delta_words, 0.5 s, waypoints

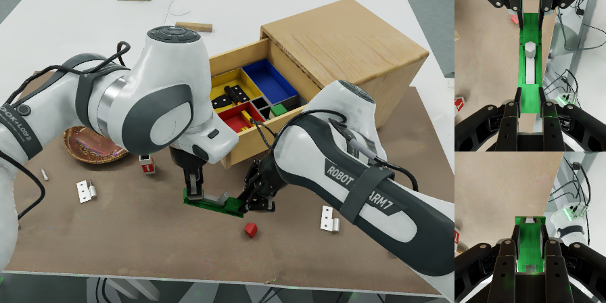R 36 634 299, -50 85 -18, 8 -16 -98, 24. L -66 575 298, 0 99 -15, 10 -15 -98, 25. Camera 862, 0 82 57, 100 0 0

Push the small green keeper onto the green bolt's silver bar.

R left 1 up 1 away 1 tipaway 1 open 12 L right 1 down 1 away 1 tipaway 0 close 12
